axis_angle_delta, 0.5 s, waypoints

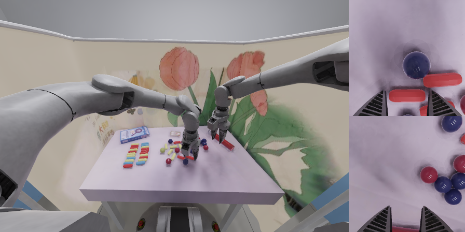R 432 -243 104, 10 -12 -99, 78 63 0, 43. L 361 -65 21, 17 -7 -98, 40 91 0, 60. Base. Camera -122 25 579, 88 2 -48, 3 -100 1

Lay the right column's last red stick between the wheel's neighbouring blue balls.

right position: 0.0 0.0 0.0; rotation: 0.75 0.39 0.54 0.1
left position: 0.5 0.5 5.5; rotation: -0.27 0.93 -0.23 0.6; gripper: 6.0
base: 0.0 0.0 0.0
